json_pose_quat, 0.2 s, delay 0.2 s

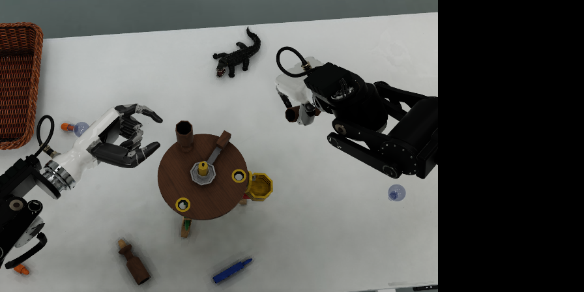R 481 -160 118, -27 28 -92, 90 41 -13, 24, tips -66 117 168, -74 166 184, -68 118 134, -87 121 123, -107 124 112. L 426 83 202, -9 -98 19, 99 -11 -11, 37, tips 29 112 189, 31 184 200, 38 127 148, 59 132 142, 80 136 135. Camera 102 10 931, 37 -3 -93, -9 -100 0
{"right": {"position": [0.481, -0.160, 0.118], "rotation": [0.192, -0.541, -0.818, -0.045], "gripper": 0.024, "thumb": [-0.066, 0.117, 0.168], "index": [-0.074, 0.166, 0.184], "middle": [-0.068, 0.118, 0.134], "ring": [-0.087, 0.121, 0.123], "little": [-0.107, 0.124, 0.112]}, "left": {"position": [0.426, 0.083, 0.202], "rotation": [0.488, 0.446, 0.457, -0.595], "gripper": 0.037, "thumb": [0.029, 0.112, 0.189], "index": [0.031, 0.184, 0.200], "middle": [0.038, 0.127, 0.148], "ring": [0.059, 0.132, 0.142], "little": [0.080, 0.136, 0.135]}}

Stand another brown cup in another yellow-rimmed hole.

{"right": {"position": [0.425, -0.104, 0.192], "rotation": [0.407, -0.489, -0.755, -0.158], "gripper": 0.000, "index": [-0.074, 0.167, 0.184]}, "left": {"position": [0.426, 0.083, 0.201], "rotation": [0.489, 0.446, 0.456, -0.595], "gripper": 0.043, "little": [0.080, 0.135, 0.135]}}
